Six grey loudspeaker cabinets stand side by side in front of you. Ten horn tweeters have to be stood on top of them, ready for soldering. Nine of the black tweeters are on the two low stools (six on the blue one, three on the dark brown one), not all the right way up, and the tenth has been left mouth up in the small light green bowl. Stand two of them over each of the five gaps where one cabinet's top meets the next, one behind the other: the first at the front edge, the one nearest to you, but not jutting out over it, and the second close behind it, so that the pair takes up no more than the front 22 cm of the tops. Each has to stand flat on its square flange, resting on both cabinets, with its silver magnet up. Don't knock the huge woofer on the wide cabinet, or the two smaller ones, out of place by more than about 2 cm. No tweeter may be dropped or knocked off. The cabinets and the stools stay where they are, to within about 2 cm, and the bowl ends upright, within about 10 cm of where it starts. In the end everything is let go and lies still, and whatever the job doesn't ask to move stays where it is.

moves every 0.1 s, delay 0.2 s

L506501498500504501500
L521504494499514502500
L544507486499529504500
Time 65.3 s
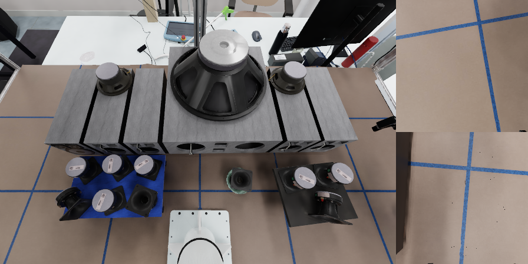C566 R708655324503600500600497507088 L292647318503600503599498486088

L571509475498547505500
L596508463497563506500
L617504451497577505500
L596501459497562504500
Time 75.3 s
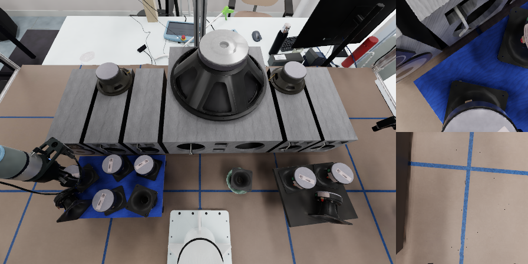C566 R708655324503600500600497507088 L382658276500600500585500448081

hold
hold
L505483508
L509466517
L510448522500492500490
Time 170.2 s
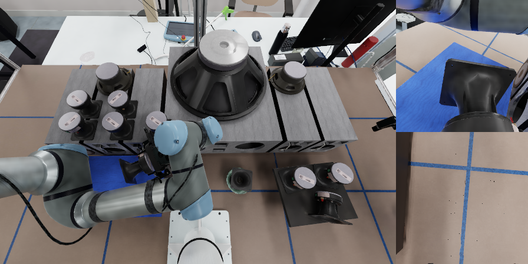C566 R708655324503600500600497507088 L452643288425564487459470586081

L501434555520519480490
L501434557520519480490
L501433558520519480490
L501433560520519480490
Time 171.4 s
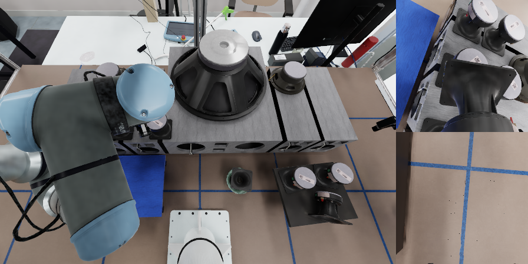C566 R708655324503600500600497507088 L454608318459583537474451583081

L500499501
L500500500
hold
hold
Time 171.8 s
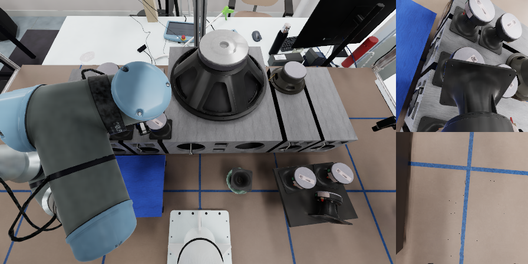C566 R708655324503600500600497507088 L454607319460583538475450583081

L502496506501496498490
L506485523507486490490
L511467547513473480490
L516446571520460470490
L517430586524453464490
L515423588525453463490
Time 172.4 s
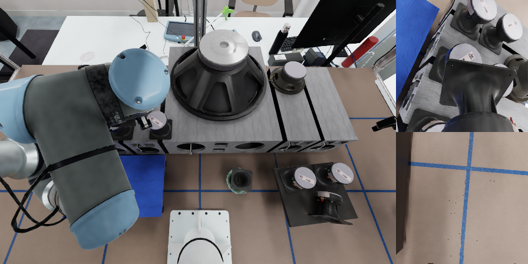C566 R708655324503600500600497507088 L455602326463585538458448574081

L511431574521461469490
L507450551514473478490
L504468531509484486490
L502483516504492492490
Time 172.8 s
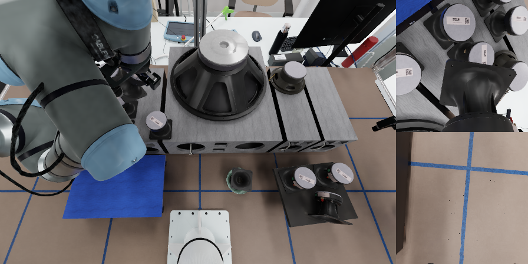C566 R708655324503600500600497507088 L459586346472586543422454542081

L502491508502496496490
L502496504
L502498502
hold
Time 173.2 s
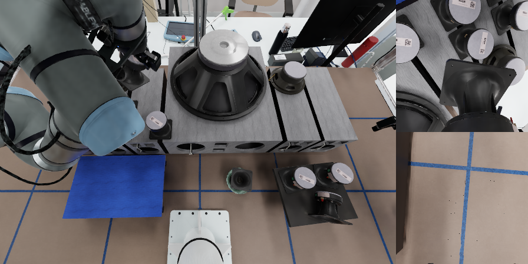C566 R708655324503600500600497507088 L459582349475586544416458535081

hold
hold
hold
L500503500
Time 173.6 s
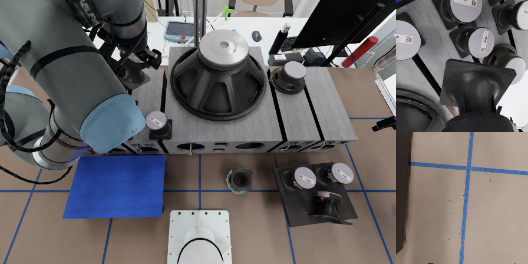C566 R708655324503600500600497507088 L459581350475586544416458535081

L501510502502497498490
L503521504504493496490
L505535507507489493490
L507548508509484490490
L508560509511480488490
L509569508512477485490
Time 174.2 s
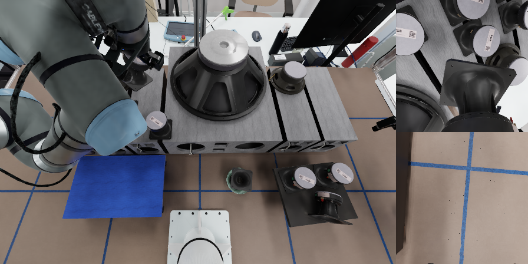C566 R708655324503600500600497507088 L461586351476586546412461527081

L509576505513475483490
L508579502514474481490
L507580499514474480490
L506578495513475479490
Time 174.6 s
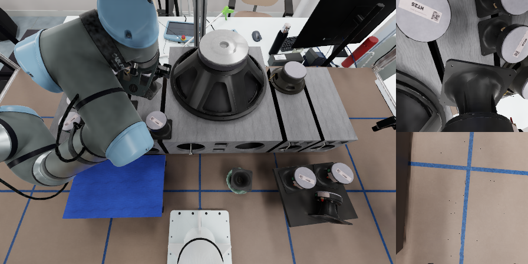C566 R708655324503600500600497507088 L463602353478584550404471506081

L504572493512477480490
L503564491511479481490
L501553491509483484490
L500540492506487488490
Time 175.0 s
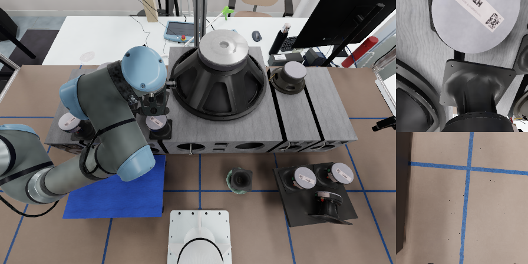C566 R708655324503600500600497507088 L465620352481581555402489484081

L499526494504492493490
L499516496502495496490
L499509497501498498490
L499505498
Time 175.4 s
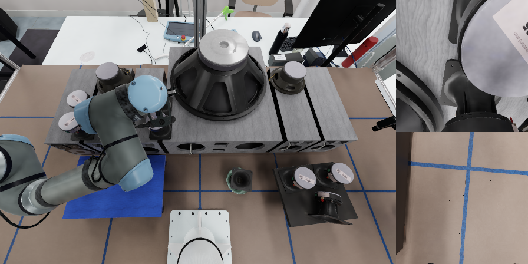C566 R708655324503600500600497507088 L465629351483580557404499473081

L499503498
L499502499
L499502499
hold
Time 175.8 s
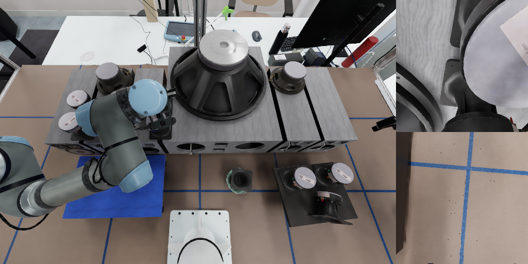C566 R708655324503600500600497507088 L465630351484580557404500473081

hold
hold
hold
hold
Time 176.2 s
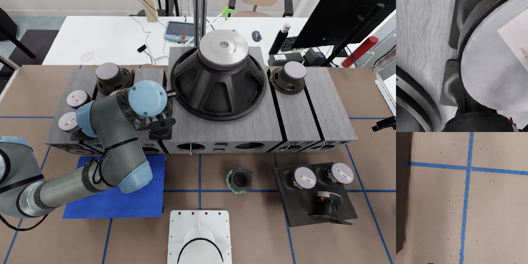C566 R708655324503600500600497507088 L464630350484580557404500473081

L500502500
L500505500501501500490
L500507500
L500508500
L500508500
L500508500
L500507500
L500506500
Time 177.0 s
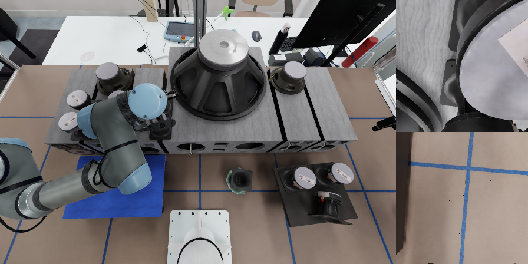C566 R708655324503600500600497507088 L465632350484580558404500474081

L499505500500499500514
L499503500500499500506
L499502501500499500506
L499502501500500500506
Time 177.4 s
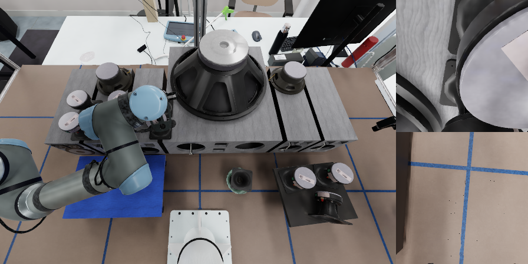C566 R708655324503600500600497507088 L465633350484580558404500474081

L500502500
hold
hold
hold
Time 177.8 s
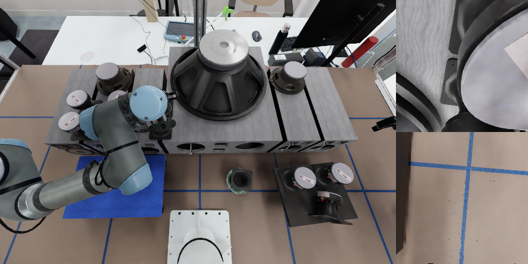C566 R708655324503600500600497507088 L465633350484580558404501473087

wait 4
L504482487
L507464474
L508444474
L507430480
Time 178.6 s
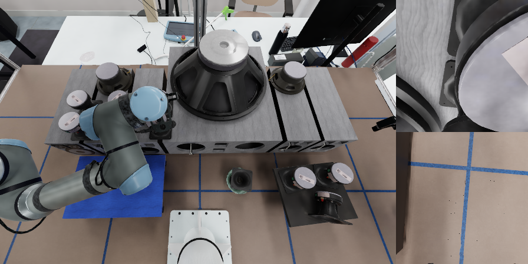C566 R708655324503600500600497507088 L465632349484580558404500473087

L485427488
L465428494
L446430498
L453448499
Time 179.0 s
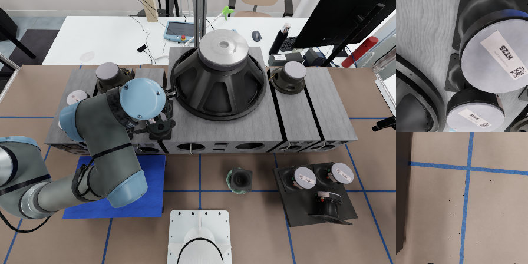C566 R708655324503600500600497507088 L464616344484580558404500474087

L446450499
L441450499
L434445500
L428441500
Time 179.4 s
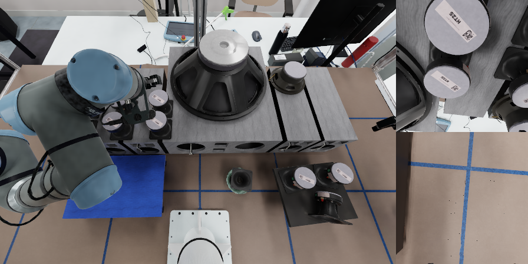C566 R708655324503600500600497507088 L454604344484580558404500474087

L444453500
L442452499
L440451499
L434446499
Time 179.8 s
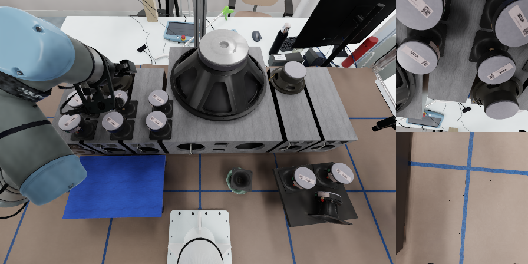C566 R708655324503600500600497507088 L438592344484580558404500474087

L447456499
L463468499
L478481499
L489490500
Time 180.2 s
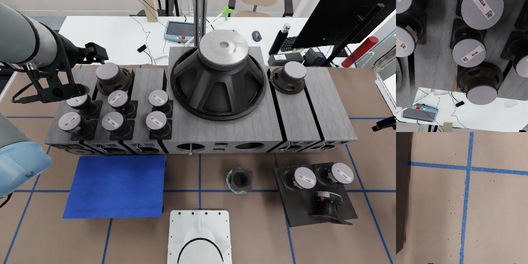C566 R708655324503600500600497507088 L424581344484580558404500474087

L494494500
L497497500
L498498500
hold
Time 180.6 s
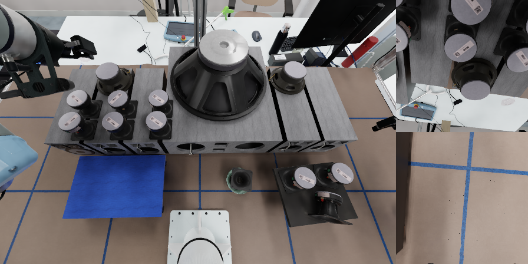C566 R708655324503600500600497507088 L420577344484580558404500474087

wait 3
R497498496
R489494485500501500500
R477486469500502500500
R463477450500503501500
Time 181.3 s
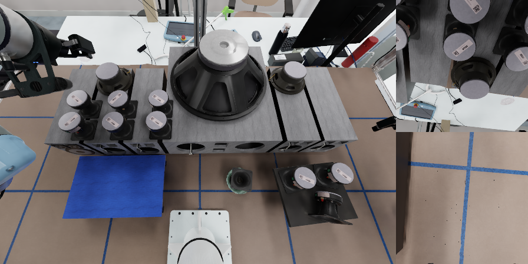C566 R707655324503600500600497507088 L420577344484580558404501473087

R449465433500505501500
R437454418500506501500
R428444408500506502500
R442454427500505501500
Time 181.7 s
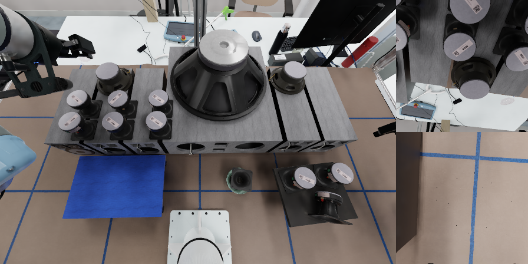C566 R698649312502600500600498504088 L420577344484580558404501473087

R440449425500505501500
R440446426500505501500
R439443426500505501500
R443445432499505501500
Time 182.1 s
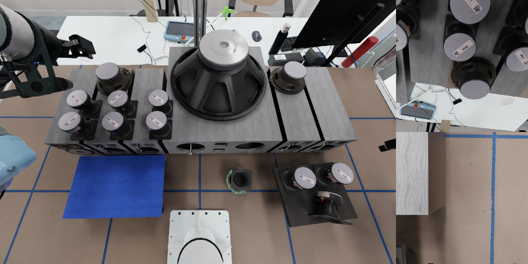C566 R682636293501600500600499499088 L420577344484580558404501473087

R455455447499504501500
R470469464
R482481479
R490490489
